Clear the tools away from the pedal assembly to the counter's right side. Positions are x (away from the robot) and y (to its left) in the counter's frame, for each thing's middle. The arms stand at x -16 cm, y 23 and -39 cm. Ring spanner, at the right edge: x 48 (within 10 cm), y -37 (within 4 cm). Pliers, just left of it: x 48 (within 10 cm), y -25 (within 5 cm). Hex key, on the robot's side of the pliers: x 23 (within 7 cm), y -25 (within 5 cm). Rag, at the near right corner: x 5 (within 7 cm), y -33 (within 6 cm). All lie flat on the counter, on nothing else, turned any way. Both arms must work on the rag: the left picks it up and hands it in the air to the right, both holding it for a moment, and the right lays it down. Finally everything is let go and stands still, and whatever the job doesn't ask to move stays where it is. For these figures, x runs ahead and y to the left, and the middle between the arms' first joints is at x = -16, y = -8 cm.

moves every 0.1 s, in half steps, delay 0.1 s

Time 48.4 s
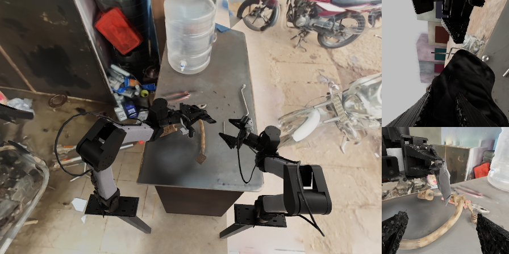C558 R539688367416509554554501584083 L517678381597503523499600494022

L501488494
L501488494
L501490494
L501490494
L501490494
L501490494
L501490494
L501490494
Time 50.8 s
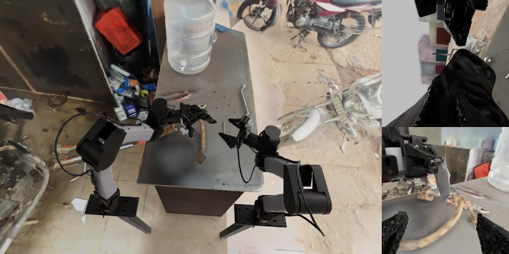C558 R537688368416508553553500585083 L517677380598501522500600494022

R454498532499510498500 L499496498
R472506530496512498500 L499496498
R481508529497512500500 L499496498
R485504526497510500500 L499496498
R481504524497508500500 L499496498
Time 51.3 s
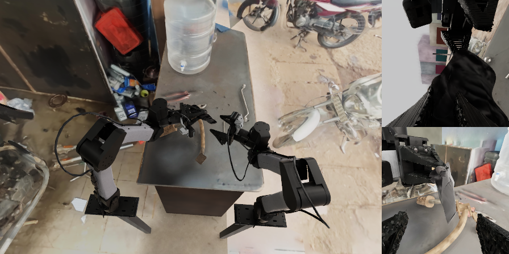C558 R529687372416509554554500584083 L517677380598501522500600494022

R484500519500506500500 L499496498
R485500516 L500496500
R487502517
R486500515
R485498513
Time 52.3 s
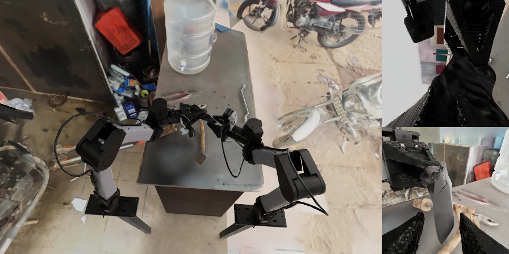C558 R524688376417510555555501583040 L517677380598501522500600494022

R498496504503504500464
R497496502503502500485
R497496502501502502489
R497496502503502500489
R497496502503502500489
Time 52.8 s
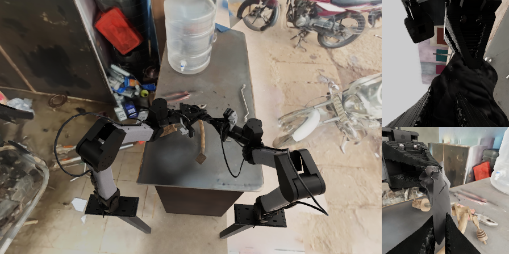C558 R524688376417510556556501583011 L517677380598501522500600494022

R497496502
R497496502
R497496502
R497496502
R498496501
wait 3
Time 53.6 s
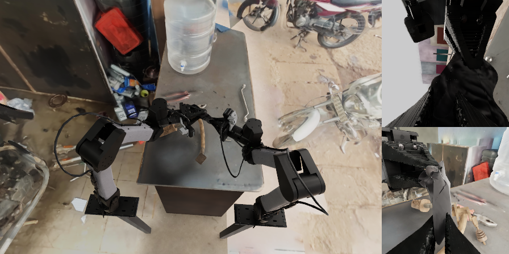C558 R524688376418510556557501582011 L517677380598501522500600495022

L502500499500502500540
L502500499500502500540
L502502499498502501535
R498492497 L502520499494502505506
R498492497 L502520499494502505500
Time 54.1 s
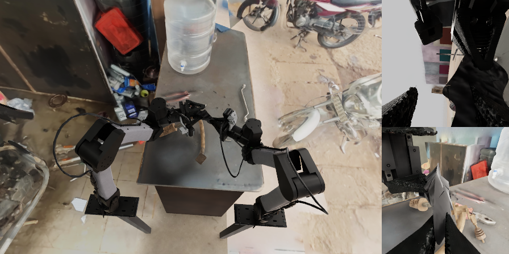C558 R524689377419511558558501581011 L517674380598498522503600498063

R498492497 L502522499492502506500
R498492497 L502522499492502506500
R498492497 L502522499492502506500
R498492497 L485510496492502506500
R498492497 L470498492492502506500
R515492484 L450486489489500505500
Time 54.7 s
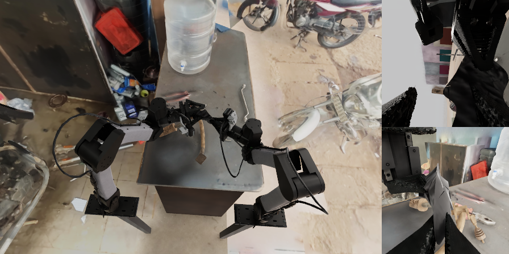C558 R524688377419510558558501581011 L517673379598498521503600498064

R536496471 L435484488488498507500
R548506465491506494490 L429500512473488507471
R552514462483514490490 L435520530462484508471
R540530466471522481490 L447548546447480509484
R533554471459530475490 L453562554440478509500
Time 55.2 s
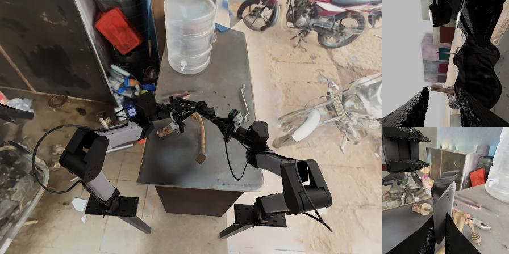C558 R528681372419506558558496581011 L507666380597499524503600492036

R532578476448538469490 L458560558439474508500
R529590479441542467490 L460554564442472508500
R530588483440546465490 L463548572443470507500
R535576487442548465490 L464548576443466507500
R538568487444548467490 L465558578442466508500
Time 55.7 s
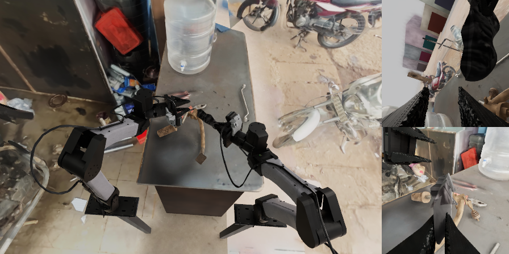C558 R528684367431526567570504571011 L501671387594510532503593462036

R543566484443550470490 L465572578438464511500
R545564480442550471490 L464576576437464512500
R545560477443550473490 L463576574437464512500
R547556476444550474490 L463576572438464511500
R545560474442550475490 L462578570438464511500
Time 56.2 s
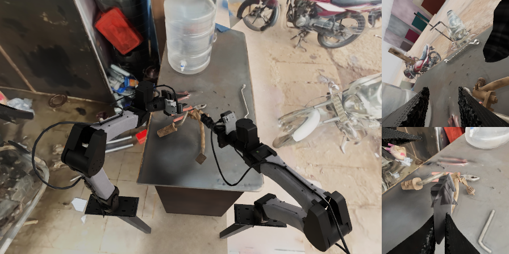C558 R528686366450550571585510552010 L497676397588524541508577437036

R546566471439550475490 L462580567438464511500
R548566467438548476490 L461580566438464511500
R548560465439548478490 L460580564438464511500
R549556462440546479490 L459584562438466511500
R548556457440544482490 L459586560437466512500
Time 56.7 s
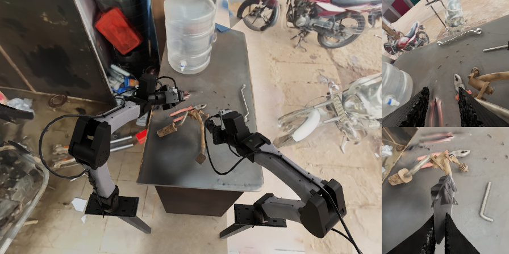C558 R528690365468571563594517528010 L494683407581539544518555419036

R548554455440544482490 L458590558437466512500
R548552450439542485490 L459592555438466513500
R547550448439542488490 L459596552438466513500
R546548444438540491490 L458600548438468513500
R545548442436540495490 L459606545439468512500
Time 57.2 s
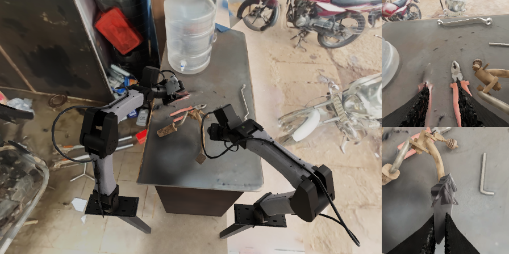C558 R529693363480585548597522502010 L491690417573554541530529409036

R543548441436538497490 L464606532444472511500
R546546441436540500490 L467606519449474512500
R547546438437538502490 L475604503461480511500
R543544436438536503490 L479602495473486510500
R545546437444530504490 L486602491482490509500
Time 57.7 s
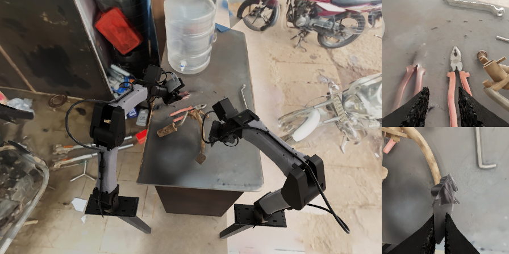C558 R531697361480594529593527476010 L489701422568565535540507409036

R548550437450524502490 L491612487484492509500
R563552434462516503490 L491608492489492508500
R579562425470510502490 L495596496493494508500
R591558421478504507490 L496578501498496507500
R586536432491500514490 L495564504498496507500
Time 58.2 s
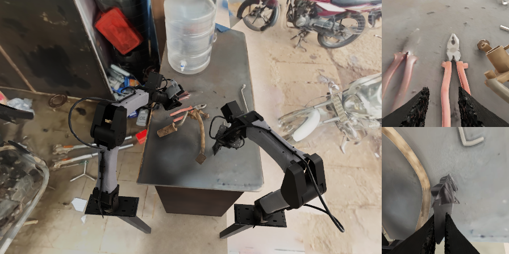C558 R538705355476596516587529460010 L489711419566567533543503410036

R579528439499494518490 L492558506498496507500
R575534437499492518490 L491556504496496508500
R570538436497490520490 L490558503493496508500
R566538434497488520490 L490560500492496509500
R560540433498486521490 L490560500492496509500
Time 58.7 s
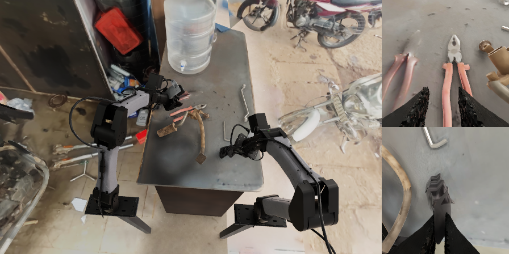C558 R554709349465591523581542459010 L489711419567566535543504410036

R556542431499486523490 L490560500492496509500
R549548432501484524490 L490560500492496509500
R537548436499484526490 L490560500493496508500
R516540441498484521490 L490552497493498508500
R505536446497484520490 L493532498496498505500
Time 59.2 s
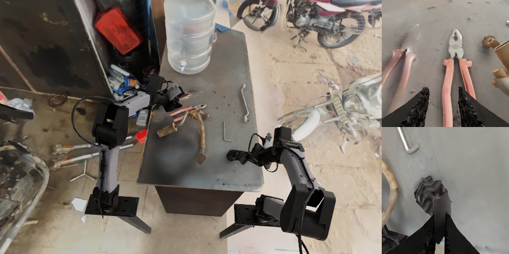C558 R567716344455584529575553462010 L488715419565568534544503410036

R501538447494486519490 L496514501
R503540446490488520490 L496510501
R498536447489490518490 L496510501
R492530449489490518490 L497510500
R489526448489492518490 L497510500
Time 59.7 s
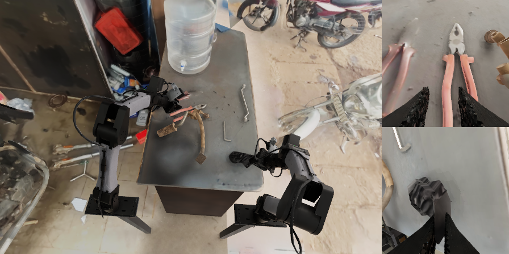C558 R572720343450580532574559468010 L488717419564569534544503410036

R489526448486494518490 L497510500
R487526448486496518490 L497508500
R487526448484496519490 L497508500
R482522449484496519490 L499508498
R479518451483496517490 L499508498
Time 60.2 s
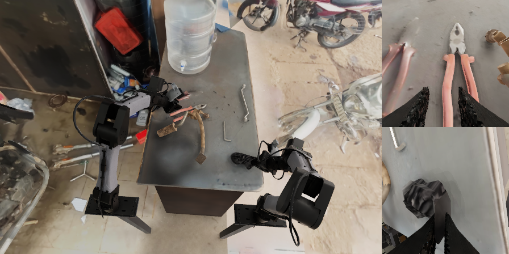C558 R574723342447578533573562471010 L488717419564569534544503410036

R475512452485496516490 L499508498
R475512452482498516490 L499508498
R475512452480498517490 L499508498
R475512452480498517490 L499508498
R475512452480500517490 L499506498
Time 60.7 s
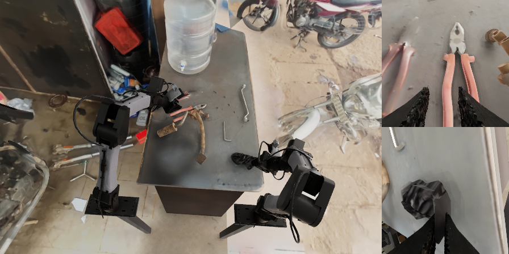C558 R575724342447578533574562473010 L488718419564569534545503411036

R475510452482500516490 L499506498
R475510452482500516490 L500504500
R475510452480500517490 L500504500
R475510452480500517490
R475510452480500517490
R475510452480500517490
R475510452480500517490
R476508453482500516490
R476506458482498513491
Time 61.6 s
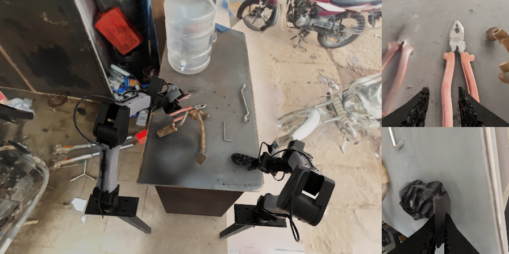C558 R574725341446577533573563472010 L488718419563570534545503411036

R478502464484498512491
R480500470484500509490
R480500470483500510491
R482500469483500510491
R482500469484500509491
R482500469484500509491
R483500470484500509491
R483500470484500509491
R482500471484500509491
R482500471484500509491
R483500470484500509491
R483500470484500509491
R491498484492500506526 L503510500500498500500
